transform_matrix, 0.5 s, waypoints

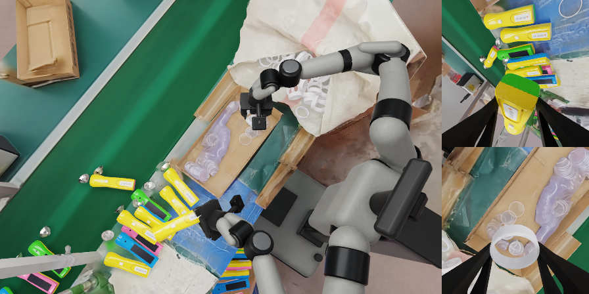R 387 -113 209, -13 24 -96, 82 57 3, 54. L 349 270 269, 55 21 -81, -77 49 -40, 46. Camera 287 244 1298, 12 -18 -98, -83 -55 0
right matrix: -0.559 0.819 -0.130 0.387 0.784 0.573 0.237 -0.113 0.269 0.031 -0.963 0.209; gripper: 0.054
left matrix: -0.309 -0.775 0.552 0.349 -0.846 0.489 0.213 0.270 -0.434 -0.401 -0.807 0.269; gripper: 0.046

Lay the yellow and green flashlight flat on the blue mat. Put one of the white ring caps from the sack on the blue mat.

right matrix: -0.560 0.818 -0.130 0.387 0.783 0.574 0.238 -0.113 0.270 0.031 -0.962 0.209; gripper: 0.044
left matrix: -0.289 -0.781 0.554 0.321 -0.857 0.469 0.215 0.278 -0.428 -0.413 -0.804 0.183; gripper: 0.028
